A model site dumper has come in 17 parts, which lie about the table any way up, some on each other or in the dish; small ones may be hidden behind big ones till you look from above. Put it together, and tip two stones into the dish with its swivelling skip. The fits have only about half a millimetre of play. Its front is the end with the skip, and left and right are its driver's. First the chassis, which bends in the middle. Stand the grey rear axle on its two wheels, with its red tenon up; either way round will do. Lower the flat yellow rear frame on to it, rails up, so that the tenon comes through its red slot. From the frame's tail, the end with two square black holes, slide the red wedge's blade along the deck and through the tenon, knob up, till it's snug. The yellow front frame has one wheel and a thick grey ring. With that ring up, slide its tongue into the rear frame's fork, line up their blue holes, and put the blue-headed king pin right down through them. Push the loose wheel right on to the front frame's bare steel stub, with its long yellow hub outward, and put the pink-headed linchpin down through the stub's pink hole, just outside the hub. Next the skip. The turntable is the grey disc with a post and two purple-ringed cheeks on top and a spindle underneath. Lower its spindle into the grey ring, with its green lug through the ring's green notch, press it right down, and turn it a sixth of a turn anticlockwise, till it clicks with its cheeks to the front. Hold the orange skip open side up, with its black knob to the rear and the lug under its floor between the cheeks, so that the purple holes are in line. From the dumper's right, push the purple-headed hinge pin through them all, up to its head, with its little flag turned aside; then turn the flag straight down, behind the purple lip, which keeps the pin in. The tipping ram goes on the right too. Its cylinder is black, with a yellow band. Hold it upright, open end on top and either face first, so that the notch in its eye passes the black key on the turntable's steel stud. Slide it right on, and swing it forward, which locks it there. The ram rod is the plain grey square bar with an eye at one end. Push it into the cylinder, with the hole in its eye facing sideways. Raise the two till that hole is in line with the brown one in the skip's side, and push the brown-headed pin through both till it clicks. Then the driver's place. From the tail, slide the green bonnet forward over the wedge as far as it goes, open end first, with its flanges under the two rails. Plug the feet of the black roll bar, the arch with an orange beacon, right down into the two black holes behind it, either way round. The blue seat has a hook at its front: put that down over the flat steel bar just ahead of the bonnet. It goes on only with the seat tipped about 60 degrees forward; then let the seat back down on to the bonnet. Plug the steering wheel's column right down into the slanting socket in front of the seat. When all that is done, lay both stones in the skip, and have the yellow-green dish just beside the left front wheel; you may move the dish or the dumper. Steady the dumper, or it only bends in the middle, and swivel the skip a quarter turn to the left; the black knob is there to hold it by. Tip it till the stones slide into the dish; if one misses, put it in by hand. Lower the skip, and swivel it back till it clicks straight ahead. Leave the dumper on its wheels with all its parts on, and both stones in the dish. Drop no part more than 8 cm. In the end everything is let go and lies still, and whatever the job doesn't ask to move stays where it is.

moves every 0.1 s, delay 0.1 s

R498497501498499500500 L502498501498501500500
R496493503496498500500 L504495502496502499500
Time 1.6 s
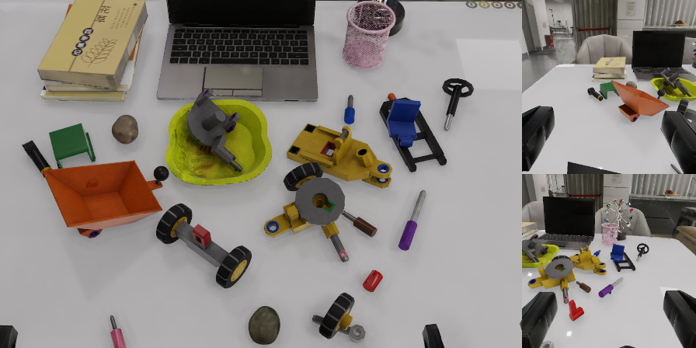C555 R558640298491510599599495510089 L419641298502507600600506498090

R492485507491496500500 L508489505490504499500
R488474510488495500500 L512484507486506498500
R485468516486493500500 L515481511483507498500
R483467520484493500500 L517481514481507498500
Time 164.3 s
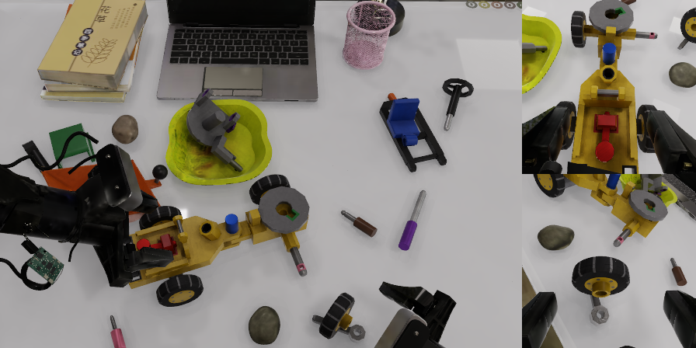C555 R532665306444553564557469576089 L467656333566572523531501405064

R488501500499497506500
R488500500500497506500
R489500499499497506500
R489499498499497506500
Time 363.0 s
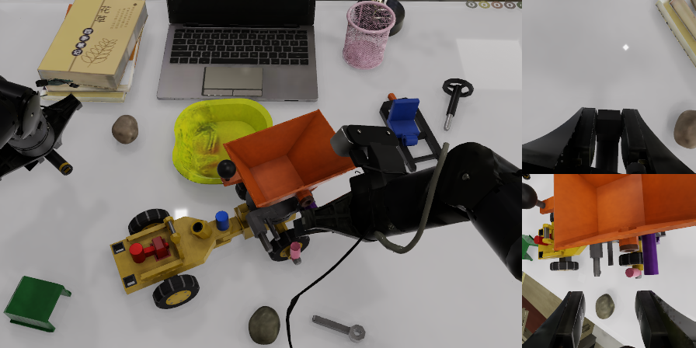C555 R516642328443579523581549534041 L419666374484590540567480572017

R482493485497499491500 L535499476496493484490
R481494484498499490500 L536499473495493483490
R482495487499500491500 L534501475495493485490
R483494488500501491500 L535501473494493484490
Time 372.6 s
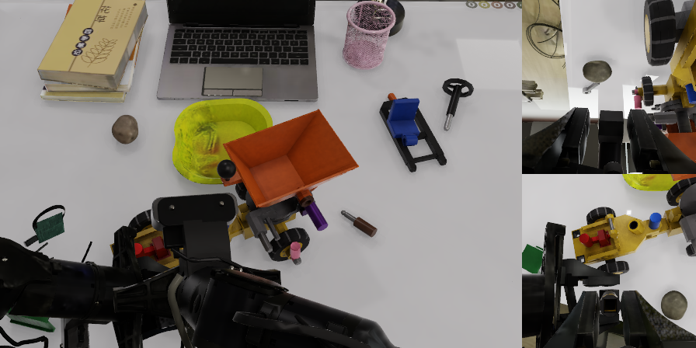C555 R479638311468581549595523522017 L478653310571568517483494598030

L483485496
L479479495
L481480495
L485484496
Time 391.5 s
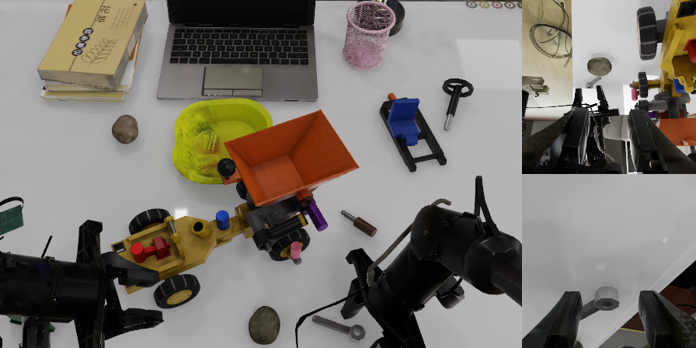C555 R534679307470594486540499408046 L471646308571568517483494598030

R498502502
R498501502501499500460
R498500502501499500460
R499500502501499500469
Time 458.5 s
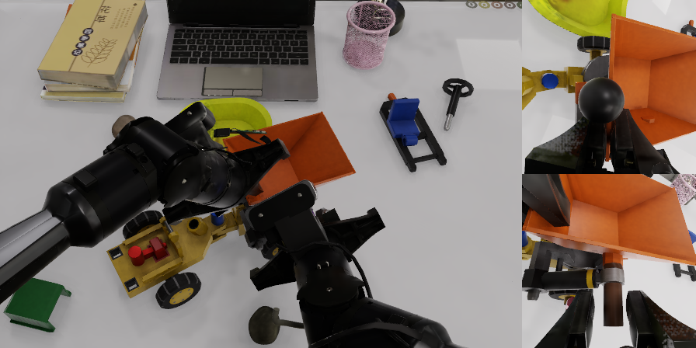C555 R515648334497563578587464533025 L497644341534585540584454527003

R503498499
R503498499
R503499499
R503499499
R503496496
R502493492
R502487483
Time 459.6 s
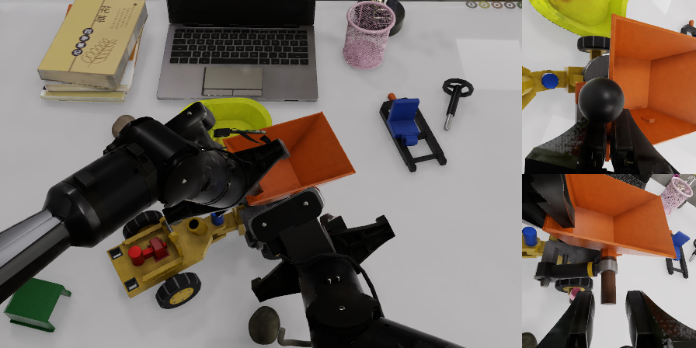C555 R516642327496561579588465532025 L497644341534585540584454527003

R500501493
R499503496
R499503498
R499503498
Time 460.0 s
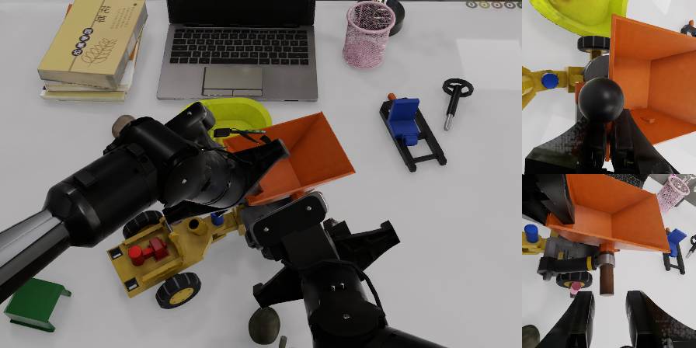C555 R516641325497562579588465532025 L497644341534585540584454528003

R499503498
R499503498
R499502499
R500502499
hold
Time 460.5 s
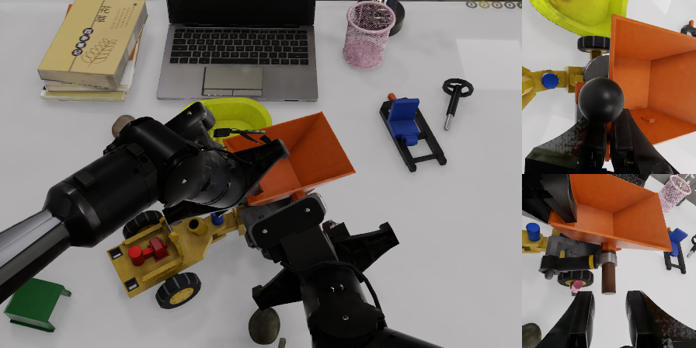C555 R516641325497562578588464532025 L497644341534585540584454528003

hold
L500500500500498500500
L501500499500497500500
L501500499500495500500
L502500498500495500500
L502500498500494500500
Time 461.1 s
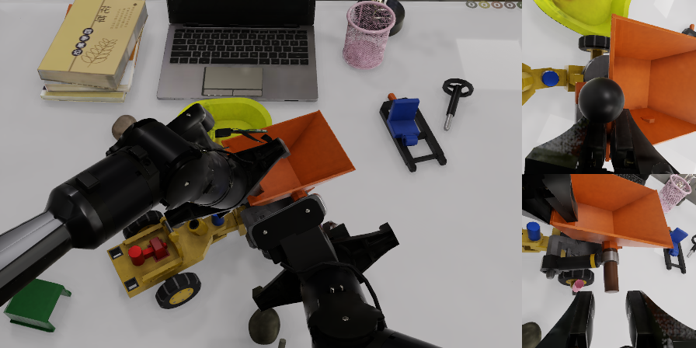C555 R516641325497562578588464532025 L497644341533585541583453531003

L502500499500494500500
L502500499500495500500
L502500499500496501500
hold
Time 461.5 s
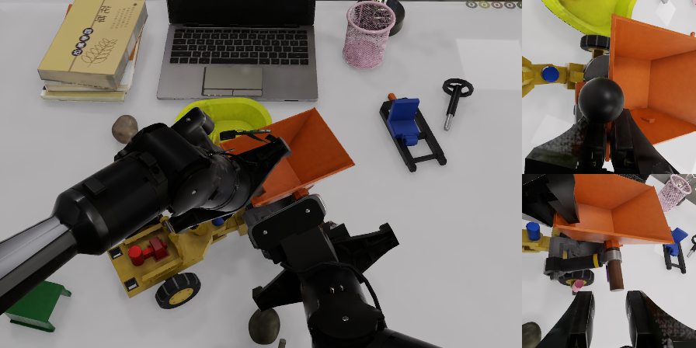C555 R516641325497562578588464532025 L498644341530585543580453537003

hold
hold
hold
hold
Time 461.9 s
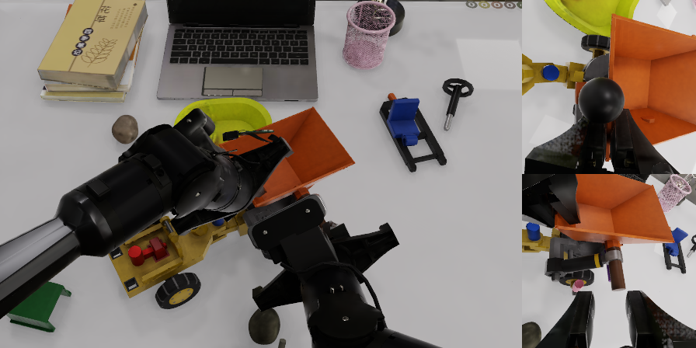C555 R516641325497562578588464532025 L498644341529585543580453538003

hold
hold
hold
hold
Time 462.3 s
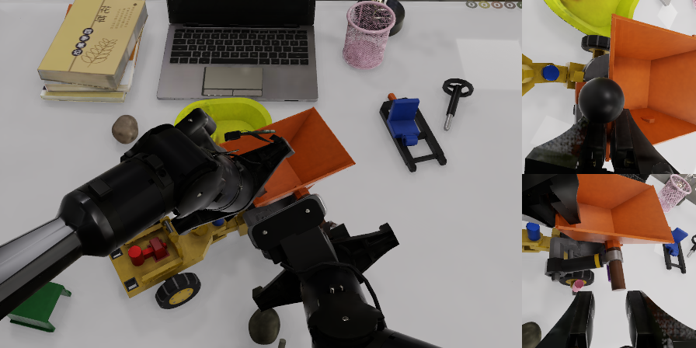C555 R516641325497562578588464532025 L498644341529585544580454538003

L500500500500500500514
L500500500500500500510
L500501500500500500506
L498502501
L498502501
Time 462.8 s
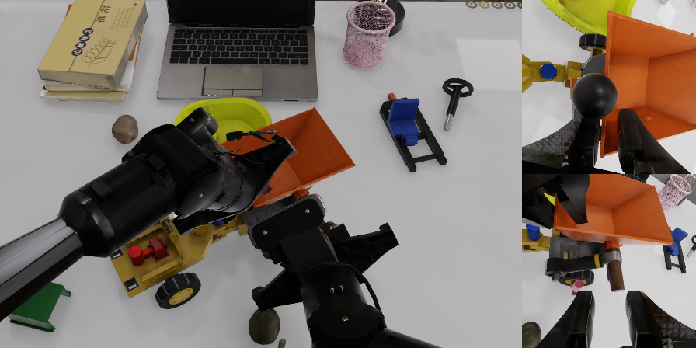C555 R516641325497562578588464532025 L499644340529585544580453537013

L498502501
L498502501
L498502501
L497498498
L496493495
L493483490
L489474486
L489474486
L491478487
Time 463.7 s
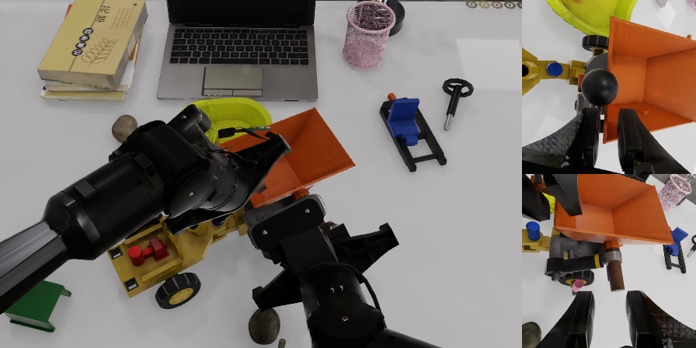C555 R516641325497562578588464532025 L497639338529585544580453538013

L495487491
L498492494
L500495497
L501496497
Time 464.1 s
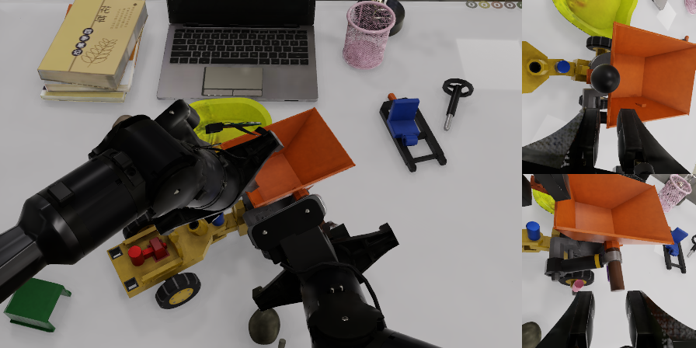C555 R516641325497562578588464532025 L495636336529585544580453538013

L501496497
L501496497
L501497498
L501497499
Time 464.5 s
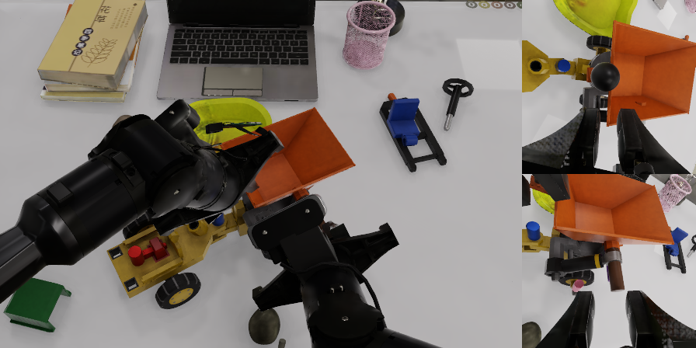C555 R516641325497562578588464532025 L495635336529585544580454538013

hold
hold
hold
hold
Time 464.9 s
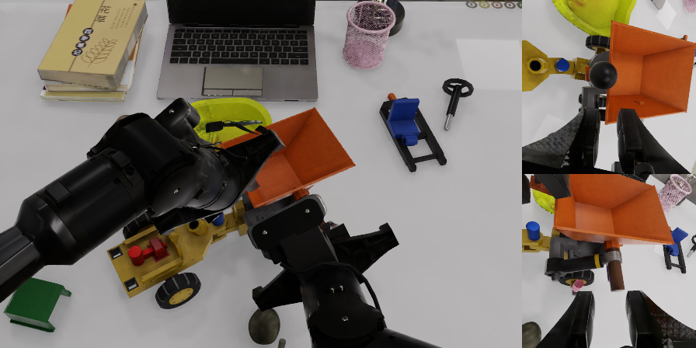C555 R516641325497562578588464532025 L495634336529585544580454538013

L499496498
L497492495
L493481490500500500540
L489472486500500500540
L485473486501503502540
L481477489501505505534
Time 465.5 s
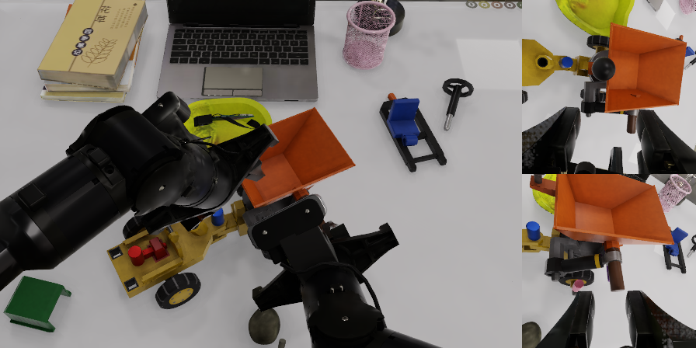C555 R516641325497562578588464532025 L493628333529585544580453537052

L478493497502510510521
L475504505502514513508
L473513511503517515500
L471518513502518516500
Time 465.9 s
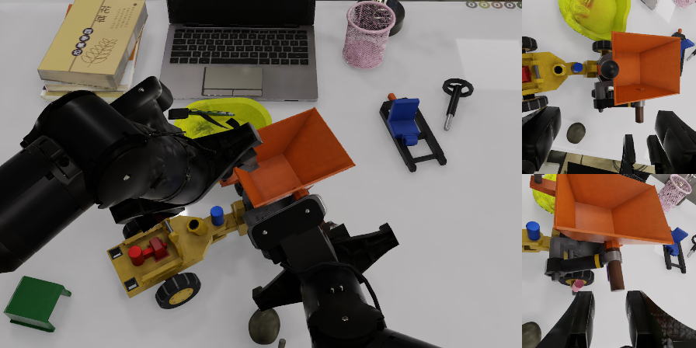C555 R516641325497562578588464532025 L487623331527586543588459526079

L472521512501519516500
L472521511501519515500
L474520510500518514500
L475519508500516513500
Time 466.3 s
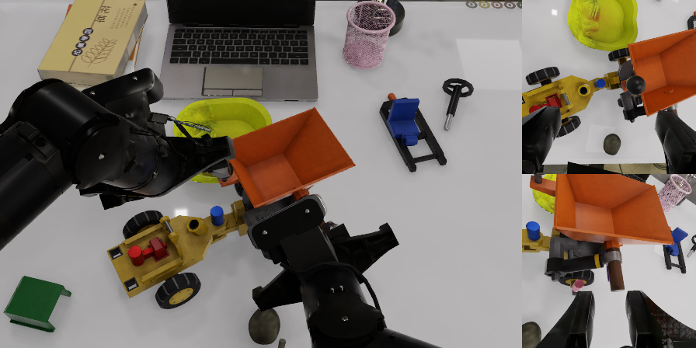C555 R516641325497562578588464532025 L478627335523588541596473505079

L477518507500516512500
L476519506499516512500
L475519506499517512500
L474519506498518512500
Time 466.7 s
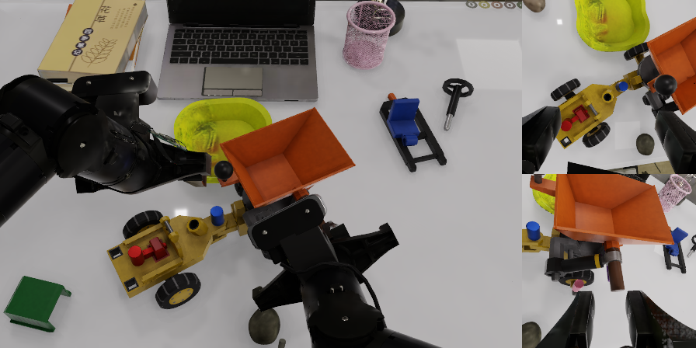C555 R516641325497562578588464532025 L470630337519590539598485486079

L471521505498519512500
L470521504497521513500
L470523502497522513500
L470522501497522512500
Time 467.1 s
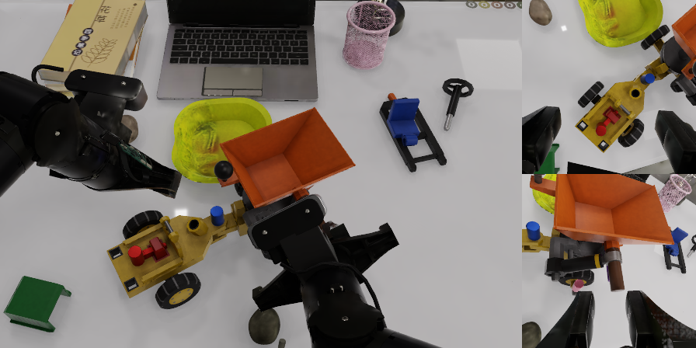C555 R516641325497562578588464532025 L461634339516592535593498464079

L470523500496522511500
L470523499496522510500
L471525497495523509500
L471527494494523509500
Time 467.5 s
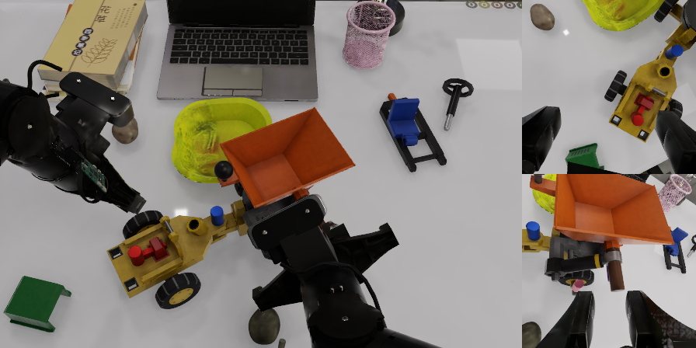C555 R516641325497562578588464532025 L451638340513594531581509441079

L471529492493523508500
L472531490492523507500
L473532488492523506500
L473533486492523505500
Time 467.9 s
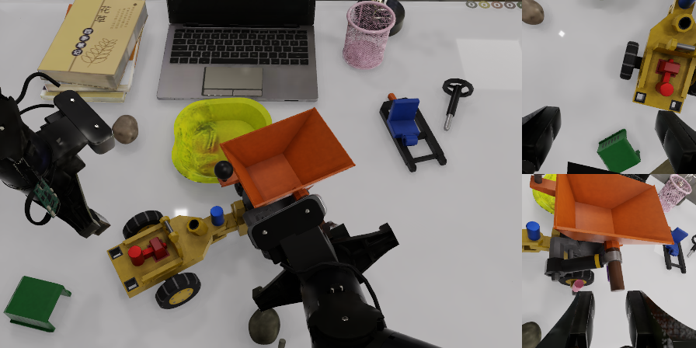C555 R516641325497562578588464532025 L442644338511596524561513422079

L474533485492523504500
L475532484492523503500
L476531483492523502500
L477532481491523501500
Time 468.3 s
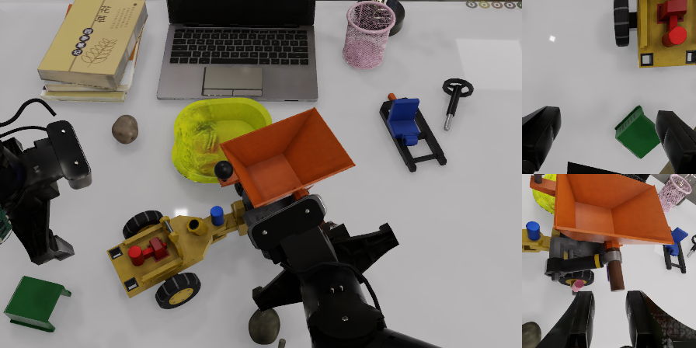C555 R516641325497562578588464532025 L432651335510598517536512408079

L479532479491523499500
L480532477491523498500
L482531476491523497500
L484529476491521496500
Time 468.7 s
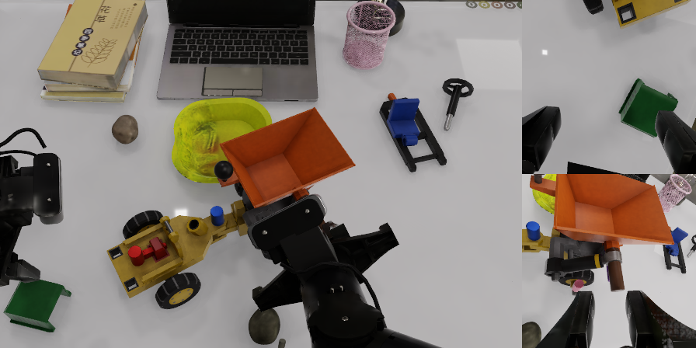C555 R516641325497562578588464532025 L424657331512599511510510401079

L490524480491514496500
L494523480491512496500
L496522480491510495500
L496523480491509495500
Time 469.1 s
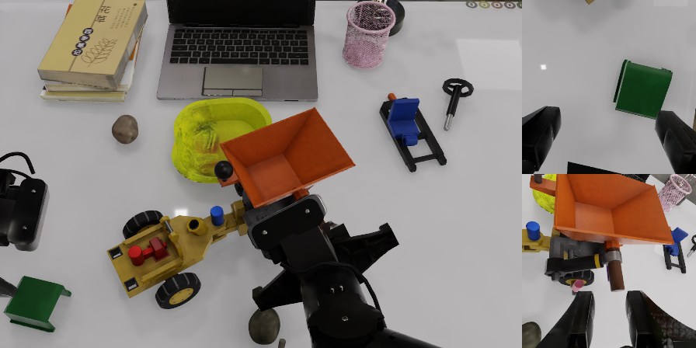C555 R516641325497562578588464532025 L419661327513599507490509401079

L499520482491506495500
L500519483491504495500
L501518483491504495500
L500519481491504495500
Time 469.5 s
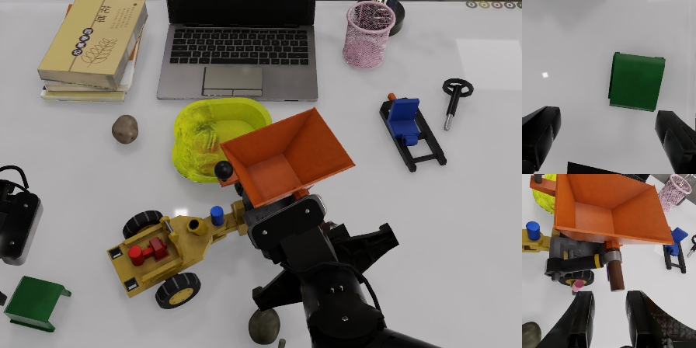C555 R516641325497562578588464532025 L417663326514599506481509402079

L501519482491504495500
L501518482491504494500
L502517483491503494500
L504516484490501494500
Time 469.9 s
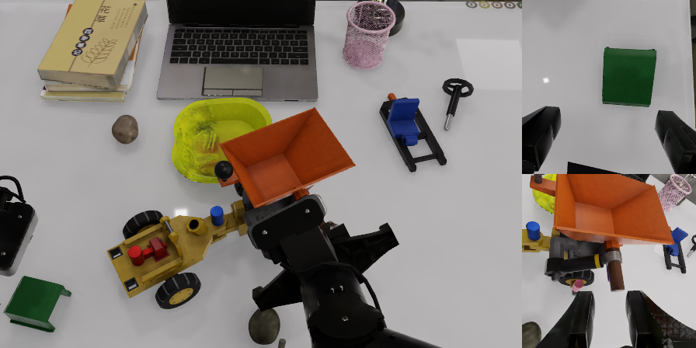C555 R516641325497562578588464532025 L416664324515599505474509404079

L505515485490500495500
L506515485490498495500
L506514486491498495500
L506514486490498495500
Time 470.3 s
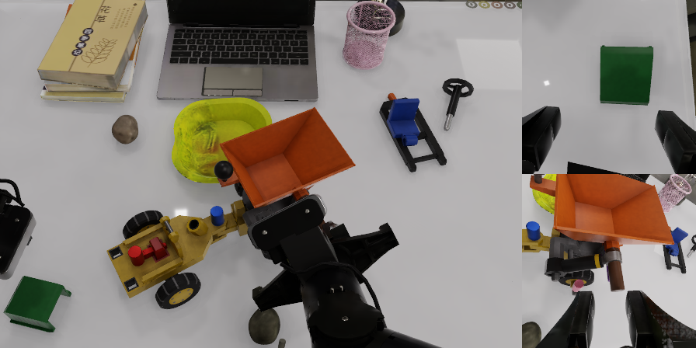C555 R516641325497562578588464532025 L415665324516599504472509404079

L506514486490498495500
L505511487492498496500
L504506490494499497500
L502502494497499498500
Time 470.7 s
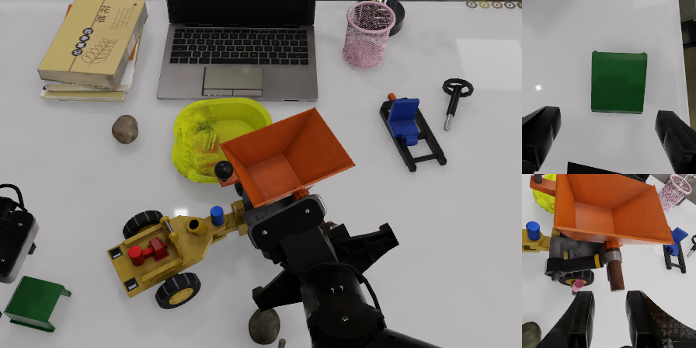C555 R516641325497562578588464532025 L416668322519598499474504404079

L501501496
L501500498
hold
hold
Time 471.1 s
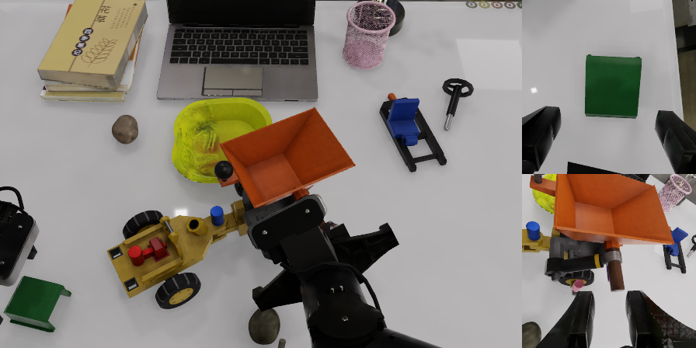C555 R516641325497562578588464532025 L417668320520598497474502403079

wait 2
L501504499499501499500
L503508499
L504515498498501498500
L506520498498500497500
L505521500
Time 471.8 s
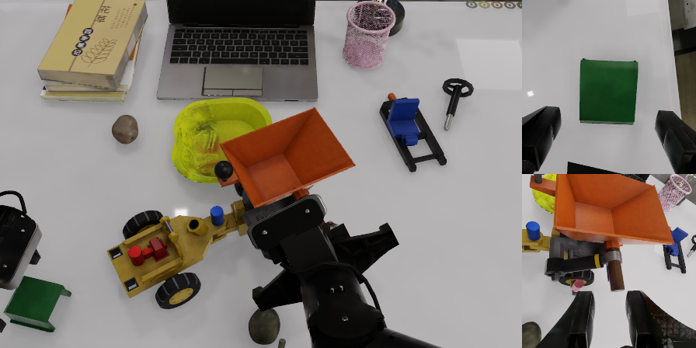C555 R516641325497562578588464532025 L418671319522597494474500403079

L505519501
L503513502
L502508502
L501504502
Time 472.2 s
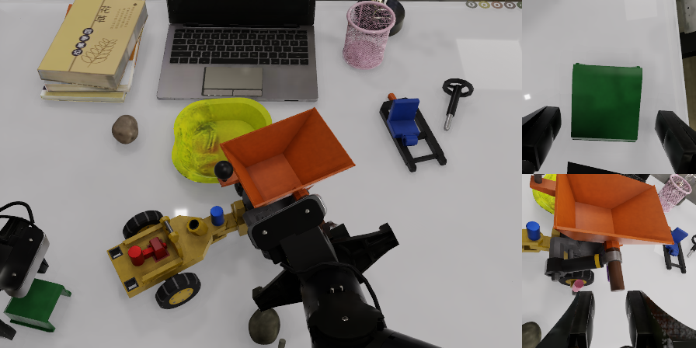C555 R516641325497562578588464532025 L419676319524597494475500403079

L501502502
L501502502501501500460
L501502502500501501460
L501501501500501501460
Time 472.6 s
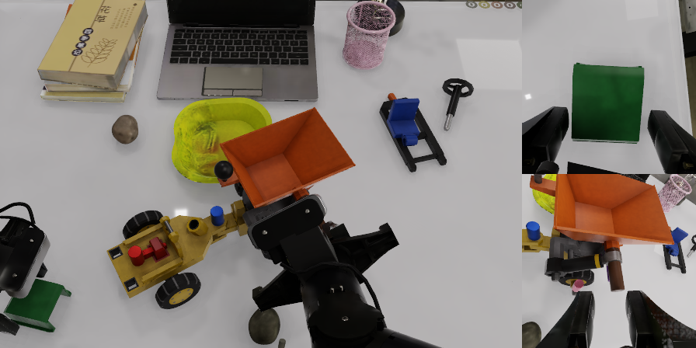C555 R516641325497562578588464532025 L419676319524597494475500403060

L501501501500501500460
L500501501500500500460
L500501501500500500460
hold
